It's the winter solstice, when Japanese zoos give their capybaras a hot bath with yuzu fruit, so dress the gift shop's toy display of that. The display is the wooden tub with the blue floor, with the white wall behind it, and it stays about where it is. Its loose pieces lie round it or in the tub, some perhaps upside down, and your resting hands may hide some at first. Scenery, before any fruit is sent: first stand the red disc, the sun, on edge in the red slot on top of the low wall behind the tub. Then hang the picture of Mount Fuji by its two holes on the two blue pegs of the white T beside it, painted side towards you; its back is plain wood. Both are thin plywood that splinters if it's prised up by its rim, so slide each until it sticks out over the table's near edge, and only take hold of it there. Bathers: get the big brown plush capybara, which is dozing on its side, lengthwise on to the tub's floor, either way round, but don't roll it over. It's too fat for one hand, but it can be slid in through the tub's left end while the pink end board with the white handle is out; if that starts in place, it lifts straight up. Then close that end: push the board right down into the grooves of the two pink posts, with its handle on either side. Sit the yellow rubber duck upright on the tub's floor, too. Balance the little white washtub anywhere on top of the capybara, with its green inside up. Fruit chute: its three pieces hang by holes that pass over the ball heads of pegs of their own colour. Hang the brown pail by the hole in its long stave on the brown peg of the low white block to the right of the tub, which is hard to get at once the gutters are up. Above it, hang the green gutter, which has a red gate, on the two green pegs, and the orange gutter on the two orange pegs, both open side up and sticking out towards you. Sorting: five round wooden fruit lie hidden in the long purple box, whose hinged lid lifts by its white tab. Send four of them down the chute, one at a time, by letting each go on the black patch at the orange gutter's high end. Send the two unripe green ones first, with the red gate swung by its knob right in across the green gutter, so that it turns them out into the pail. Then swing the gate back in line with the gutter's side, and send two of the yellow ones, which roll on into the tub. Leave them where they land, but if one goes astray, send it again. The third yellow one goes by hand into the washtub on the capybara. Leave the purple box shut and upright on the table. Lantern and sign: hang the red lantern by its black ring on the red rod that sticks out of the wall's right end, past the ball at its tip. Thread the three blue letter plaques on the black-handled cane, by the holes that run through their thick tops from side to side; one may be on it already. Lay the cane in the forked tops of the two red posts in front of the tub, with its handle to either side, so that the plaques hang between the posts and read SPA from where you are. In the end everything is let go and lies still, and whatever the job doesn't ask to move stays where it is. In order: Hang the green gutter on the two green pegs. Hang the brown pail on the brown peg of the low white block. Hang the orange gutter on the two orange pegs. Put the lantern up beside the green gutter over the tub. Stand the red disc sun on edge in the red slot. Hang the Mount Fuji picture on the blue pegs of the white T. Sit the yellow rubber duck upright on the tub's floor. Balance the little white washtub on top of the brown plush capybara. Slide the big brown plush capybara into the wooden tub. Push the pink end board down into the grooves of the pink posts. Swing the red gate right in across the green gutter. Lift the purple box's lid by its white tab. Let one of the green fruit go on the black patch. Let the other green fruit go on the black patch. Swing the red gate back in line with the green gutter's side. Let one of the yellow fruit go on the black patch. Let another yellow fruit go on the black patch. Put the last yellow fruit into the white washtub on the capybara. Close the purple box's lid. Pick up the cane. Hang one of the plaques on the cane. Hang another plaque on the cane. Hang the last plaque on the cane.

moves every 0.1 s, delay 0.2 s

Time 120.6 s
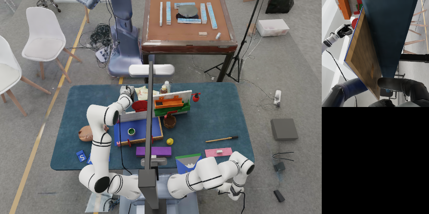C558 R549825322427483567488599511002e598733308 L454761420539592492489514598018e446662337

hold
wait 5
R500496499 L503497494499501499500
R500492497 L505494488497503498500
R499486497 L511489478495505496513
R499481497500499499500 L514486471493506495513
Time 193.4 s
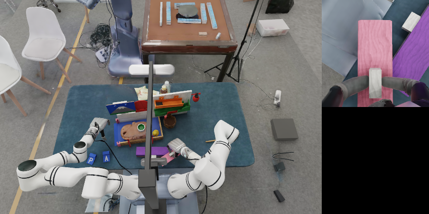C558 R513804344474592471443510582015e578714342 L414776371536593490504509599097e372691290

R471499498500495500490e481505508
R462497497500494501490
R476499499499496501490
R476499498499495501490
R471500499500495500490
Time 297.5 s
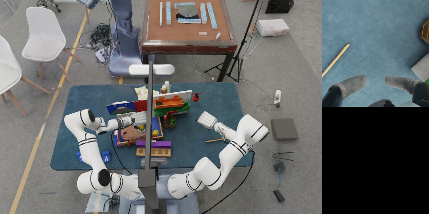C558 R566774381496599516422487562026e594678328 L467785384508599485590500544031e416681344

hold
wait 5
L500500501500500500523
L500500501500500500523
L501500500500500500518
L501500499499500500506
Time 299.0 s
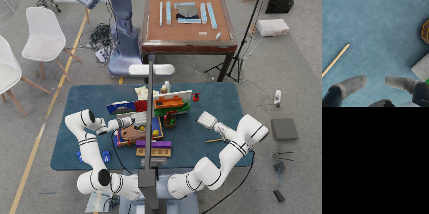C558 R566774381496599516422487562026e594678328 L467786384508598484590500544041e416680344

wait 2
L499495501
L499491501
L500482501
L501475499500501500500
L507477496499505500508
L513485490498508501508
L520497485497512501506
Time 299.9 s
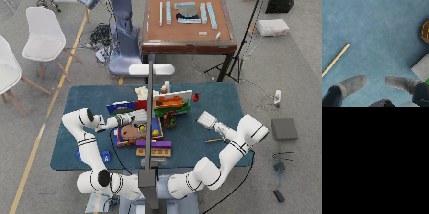C558 R566774381496599516422487562026e594678328 L468778384508598482591500542043e418676343

L525506481495515500500
L525516480494517500500
L524521482494517500500
L514515489497510500500
L511516492498509500500
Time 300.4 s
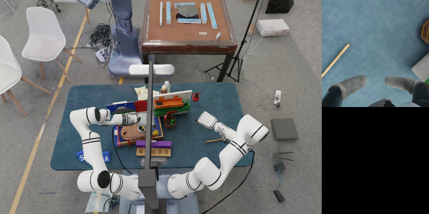C558 R566774381496599516422487562026e594678328 L480782375501596471598504517046e425679345

L511519493497509499500
L511521491497510500500
L507516493497507500500
L505513495498505500500
L504511496498504499500
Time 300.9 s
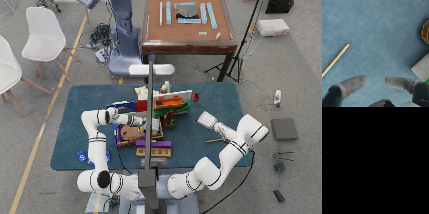C558 R566774381496599516422487562026e594678328 L485790372497594467600504504046e431688348

L503510496498504499500
L503509497499503500500
L502508497499502500500
L502508497499502500500
L502508497498503500500
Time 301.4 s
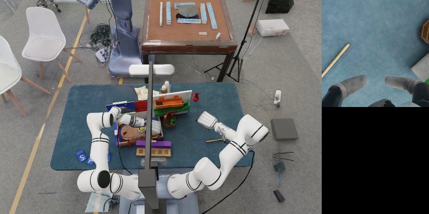C558 R566774381496599516422487562026e594678328 L486794371496594466600504498046e433696349

L502507496498503500500
L501504498
L500501498
hold
hold
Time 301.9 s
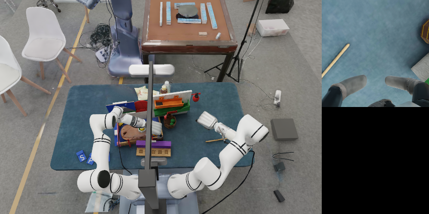C558 R566774381496599516422487562026e594678328 L487796370494593465600504495046e435699349

L500503498
L499506497
L499510495
L499512495
L500511495
L500508497
L500506497
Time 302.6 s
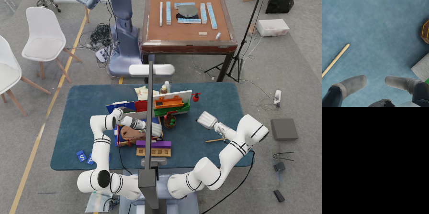C558 R566774381496599516422487562026e594678328 L487801368494593464600504494046e434702349

L500507497
L501507497
L501507497500499499500
L501506498
L500504497499499499460
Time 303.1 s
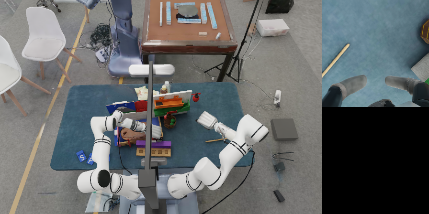C558 R566774381496599516422487562026e594678328 L487804367494593465600504495046e434704349

L501501498499500499460
L501500500500500499472
L501500500500500500472
L500500500500500500472
hold
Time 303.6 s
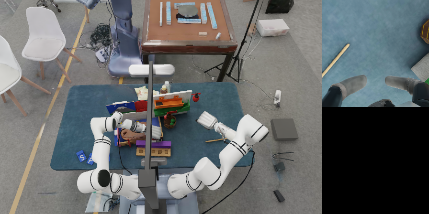C558 R566774381496599516422487562026e594678328 L487805366495593464600503495034e433704349

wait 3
L500499498502500500490
L500499496505500500490
L500498493510500500490
L500498490514499499490
L500498487516499500490
L499499486516498500490
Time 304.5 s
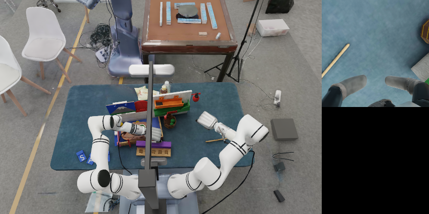C558 R566774381496599516422487562026e594678328 L487804364496598480600503494034e430701349

L498500485515498499490
L497501485515498499490
L497502485515498499490
L498503484515497499490
L499504484515498499490
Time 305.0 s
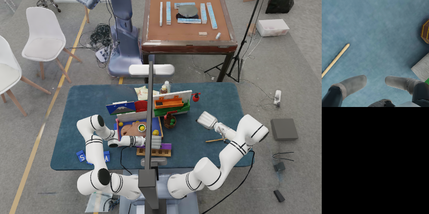C558 R566774381496599516422487562026e594678328 L487804358497598518600504495034e418704346

L499505484514498498490
L499507484515498498490e484540484
L499508484516498498490e486543481
L499508485516498498490
L499509487516499499490
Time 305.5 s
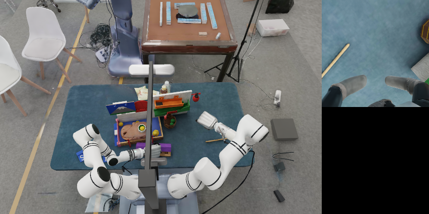C558 R566774381496599516422487562026e594678328 L486806353498589546600503497034e411719340

L499510487516500499490
L499511488517500499490
L499512489517500499490
L499512490517499499490
L499509493510499499490
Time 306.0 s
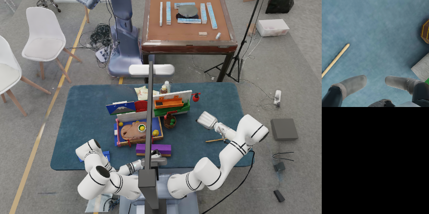C558 R566774381496599516422487562026e594678328 L486810347500567574600502498034e410739327

L499508494508499499490
L499507496510500500490
L499508495511500500490e502518473
L499506497507500500490e498512479
L499506497507500500490
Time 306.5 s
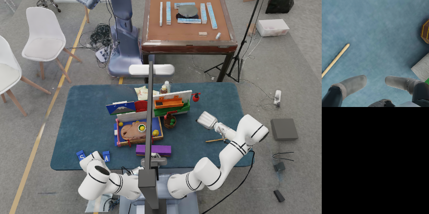C558 R566774381496599516422487562026e594678328 L486813345500554584600501499034e413749317

L500507497510500500490
L500506497509499500490
L500504498504499500490
L499502499
hold
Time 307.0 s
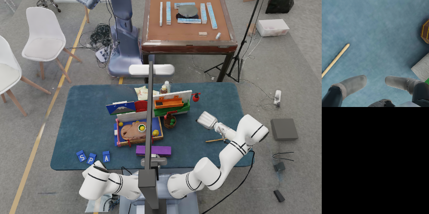C558 R566774381496599516422487562026e594678328 L486815344500543590600501500034e415755308

hold
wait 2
L499501500500500500521
L499501500500500500521
L500501500500500501518
L501499500500500500506
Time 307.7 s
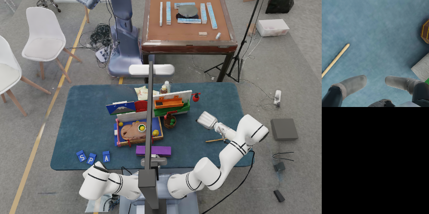C558 R566774381496599516422487562026e594678328 L486815343499543590600501500041e416755307

hold
hold
hold
hold
hold
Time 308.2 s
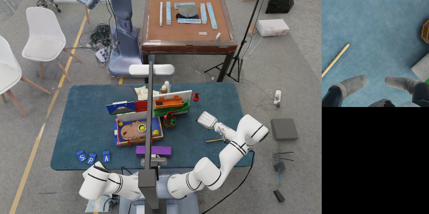C558 R566774381496599516422487562026e594678328 L486815344500543590600501500043e415755308

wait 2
R505503500500502500500 L500497498
R510506500499504500500 L500494496
R521513499499508499500 L500489492
R529518499499510498500 L500485490
R526516498499508499500 L500488491e484494498
R525516499500508499500 L500490492e484495495
R528517499500510499500 L498490493
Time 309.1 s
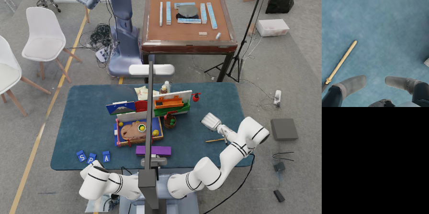C558 R576780381500599515430489571026e596682327 L486809340500543590600501499043e412753308

R529518498499511498500 L499490492
R529518499499510498500 L500495495
R530520499499510499500 L500499497
R531519498499510499500 Le494499494
R530519498499510498500 Le493499493
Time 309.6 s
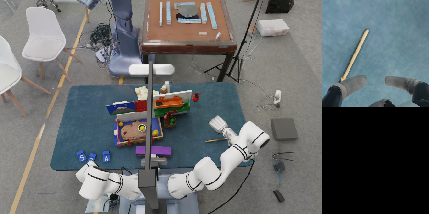C558 R590789380505599514443491582026e600690325 L486805338500543590600501500043e407752307

R530519499500511498500
R529519498500510499500
R530519498499510499500
R531519499499511498500
R529519499499510498500
